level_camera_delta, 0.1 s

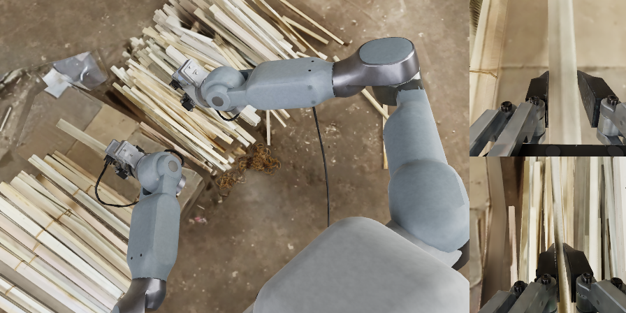R -142 1243 529, -40 87 30, 60 0 80, 8. L -326 1299 371, -53 78 33, 52 -1 85, 26. Camera 1437, 0 96 28, 100 0 0

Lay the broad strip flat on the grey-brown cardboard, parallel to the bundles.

R500500500500500500492 L500501498500500500474
